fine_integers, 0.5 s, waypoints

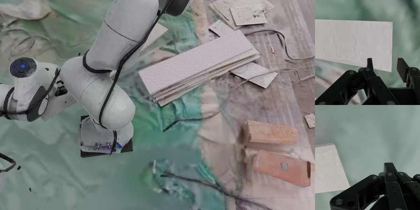R -227 446 59, -10 19 -98, -87 -49 0, 1. L 264 856 94, -29 -20 -94, 72 60 -35, 42. Camera 126 -32 927, 6 43 -90, 99 -13 0
-22730,44631,5876,-26011,15272,2787,78,26358,85592,9437,-12534,-26437,4656,4245

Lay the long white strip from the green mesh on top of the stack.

-23652,45753,8345,-25722,15256,3342,47,27258,86161,7608,-12941,-26526,4644,4214
